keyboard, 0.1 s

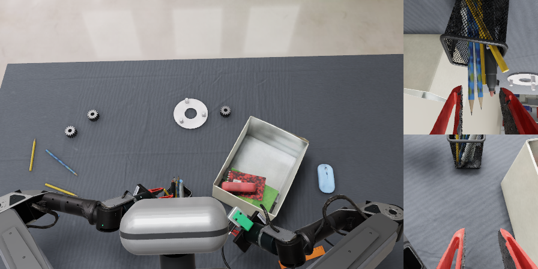R 96 1030 185, -50 76 41, 62 -1 79, 30. L -123 1050 288, 52 72 45, -76 15 63, 31. Camera 1208, 0 90 43, 100 0 0

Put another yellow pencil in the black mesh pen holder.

L> a21 f16 w12 k4 q4 j2
